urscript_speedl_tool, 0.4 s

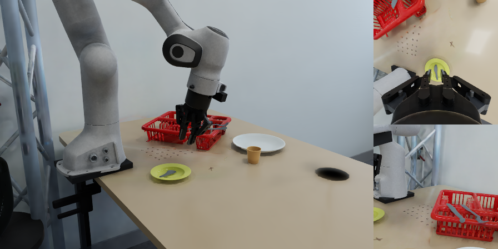R 1 356 1047, -26 96 10, 73 26 -64, 27. Camera 480, 0 29 96, 100 0 0

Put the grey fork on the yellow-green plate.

speedl(in_tool([0.112, -0.007, -0.014, -0.03, -0.03, 0.26]), a=5)
rq_move(173)
